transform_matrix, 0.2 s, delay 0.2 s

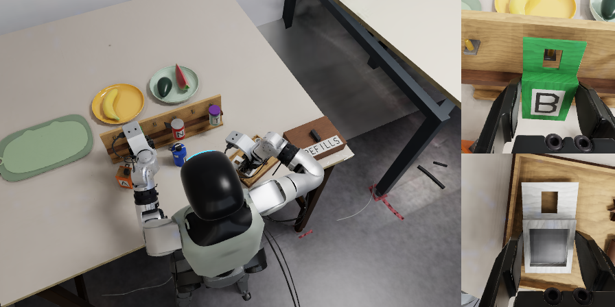R 239 -190 22, 30 21 -93, 54 -84 -1, 45. L 411 119 116, 89 3 -46, 3 -100 0, 46. Camera -331 101 1104, 49 -21 -84, -38 -93 1
right matrix: 0.787 0.538 0.303 0.239 0.496 -0.843 0.208 -0.190 0.367 -0.014 -0.930 0.022; gripper: 0.045
left matrix: 0.456 0.032 0.890 0.411 0.017 -0.999 0.027 0.119 0.890 0.003 -0.456 0.116; gripper: 0.046

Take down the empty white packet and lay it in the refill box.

right matrix: 0.786 0.538 0.303 0.239 0.497 -0.843 0.207 -0.190 0.367 -0.012 -0.930 0.022; gripper: 0.000
left matrix: 0.452 0.031 0.892 0.414 0.010 -1.000 0.030 0.119 0.892 -0.004 -0.452 0.116; gripper: 0.000
